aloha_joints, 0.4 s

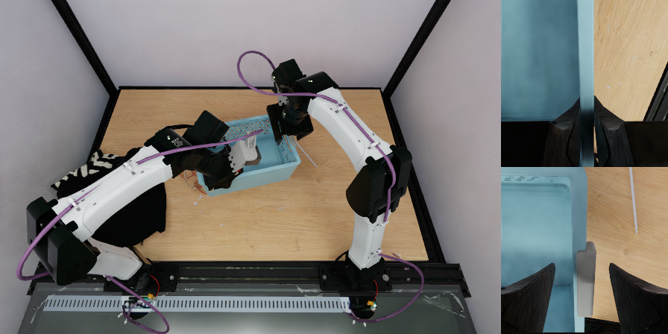R joints 28 113 113 -70 4 11, 372 -118 179, 34 10 -94, 26 -96 0, 60. L joints -42 83 75 -52 19 28, 220 56 178, 14 -54 -83, -97 -26 1, 9. Camera -119 -3 849, 50 0 -86, 0 -100 0
[-0.725, 1.456, 1.308, -0.916, 0.329, 0.488, 0.11, 0.486, 1.975, 1.967, -1.223, 0.070, 0.199, 0.67]

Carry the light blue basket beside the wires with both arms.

[-0.726, 1.457, 1.314, -0.916, 0.328, 0.487, 0.00, 0.478, 1.974, 1.936, -1.189, 0.075, 0.190, 0.00]
